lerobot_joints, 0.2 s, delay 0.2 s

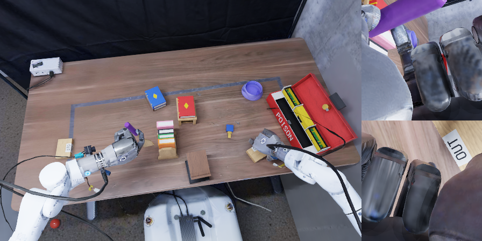R joints -90 -49 15 -128 -74 25 35, 398 -330 54, 17 -44 -88, -93 -37 0, 82, tips -65 -118 239, -62 -216 240, -25 -147 137, -3 -149 134, 15 -155 126. L joints 77 67 -7 -117 115 -11 46, 487 184 230, 93 -20 -30, -9 -94 34, 14, tips -66 156 224, -70 181 226, -35 153 129, -16 156 127, 5 164 120. Camera 117 77 1038, 43 -8 -90, -18 -98 0
{"right_j1.pos": -90.1, "right_j2.pos": -48.6, "right_j3.pos": 15.0, "right_j4.pos": -128.4, "right_j5.pos": -74.1, "right_j6.pos": 24.9, "right_j7.pos": 35.3, "right_grip.pos": 86, "right_thumb_x.pos": -64.6, "right_thumb_y.pos": -118.1, "right_thumb_z.pos": 239.4, "right_index_x.pos": -62.1, "right_index_y.pos": -216.0, "right_index_z.pos": 239.7, "right_middle_x.pos": -24.5, "right_middle_y.pos": -146.6, "right_middle_z.pos": 136.6, "right_ring_x.pos": -3.3, "right_ring_y.pos": -148.8, "right_ring_z.pos": 133.8, "right_little_x.pos": 14.9, "right_little_y.pos": -154.9, "right_little_z.pos": 126.1, "left_j1.pos": 76.8, "left_j2.pos": 67.5, "left_j3.pos": -7.1, "left_j4.pos": -117.3, "left_j5.pos": 114.6, "left_j6.pos": -11.2, "left_j7.pos": 46.4, "left_grip.pos": 15, "left_thumb_x.pos": -66.5, "left_thumb_y.pos": 155.7, "left_thumb_z.pos": 223.9, "left_index_x.pos": -69.8, "left_index_y.pos": 181.2, "left_index_z.pos": 226.4, "left_middle_x.pos": -34.6, "left_middle_y.pos": 152.9, "left_middle_z.pos": 128.6, "left_ring_x.pos": -15.7, "left_ring_y.pos": 155.6, "left_ring_z.pos": 126.9, "left_little_x.pos": 5.1, "left_little_y.pos": 163.9, "left_little_z.pos": 119.7}

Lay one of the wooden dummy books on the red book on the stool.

{"right_j1.pos": -89.7, "right_j2.pos": -48.1, "right_j3.pos": 12.7, "right_j4.pos": -126.4, "right_j5.pos": -76.6, "right_j6.pos": 24.1, "right_j7.pos": 33.0, "right_grip.pos": 89, "right_thumb_x.pos": -64.5, "right_thumb_y.pos": -118.3, "right_thumb_z.pos": 239.5, "right_index_x.pos": -61.9, "right_index_y.pos": -215.6, "right_index_z.pos": 239.8, "right_middle_x.pos": -24.5, "right_middle_y.pos": -146.6, "right_middle_z.pos": 136.6, "right_ring_x.pos": -3.3, "right_ring_y.pos": -148.8, "right_ring_z.pos": 133.8, "right_little_x.pos": 14.9, "right_little_y.pos": -154.9, "right_little_z.pos": 126.1, "left_j1.pos": 76.8, "left_j2.pos": 67.5, "left_j3.pos": -7.1, "left_j4.pos": -117.3, "left_j5.pos": 114.6, "left_j6.pos": -11.2, "left_j7.pos": 46.4, "left_grip.pos": 0, "left_thumb_x.pos": -66.6, "left_thumb_y.pos": 155.5, "left_thumb_z.pos": 224.0, "left_index_x.pos": -69.4, "left_index_y.pos": 180.4, "left_index_z.pos": 226.2, "left_middle_x.pos": -34.6, "left_middle_y.pos": 152.9, "left_middle_z.pos": 128.6, "left_ring_x.pos": -15.7, "left_ring_y.pos": 155.6, "left_ring_z.pos": 126.9, "left_little_x.pos": 5.1, "left_little_y.pos": 163.9, "left_little_z.pos": 119.7}
